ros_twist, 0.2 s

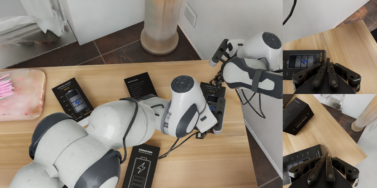R 641 -305 57, 12 33 -94, 84 -54 -8, 0. L 439 -259 51, -7 -35 -94, -97 26 -2, 0. Camera -31 -9 1274, 46 -1 -89, -2 -100 0

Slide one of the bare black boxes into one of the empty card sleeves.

right_twist: {linear: {x: 0.088, y: 0.002, z: 0.027}, angular: {x: 0.03, y: 0.00, z: 0.04}}
right_gripper: {position: 0.000}
left_twist: {linear: {x: -0.071, y: 0.014, z: 0.050}, angular: {x: 0.00, y: 0.04, z: 0.09}}
left_gripper: {position: 0.000}
